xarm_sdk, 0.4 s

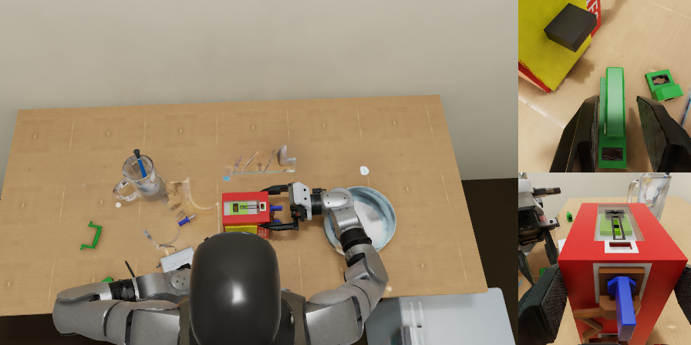R 259 -47 116, 0 99 -12, 100 0 -2, 72. L 153 26 41, 37 -66 -66, -87 -50 1, 28. Camera -42 -15 1046, 39 -3 -92, -4 -100 1
right.set_servo_cartesian([259.4, -46.9, 116.4, -169.9, -82.7, 79.7])
right.set_gripper_position(745)
left.set_servo_cartesian([153.4, 26.3, 41.4, 178.8, -49.0, -59.3])
left.set_gripper_position(293)

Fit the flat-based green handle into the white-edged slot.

right.set_servo_cartesian([259.5, -46.9, 116.4, -169.7, -82.7, 79.4])
right.set_gripper_position(329)
left.set_servo_cartesian([155.8, 25.2, 37.0, 179.8, -49.4, -60.1])
left.set_gripper_position(290)
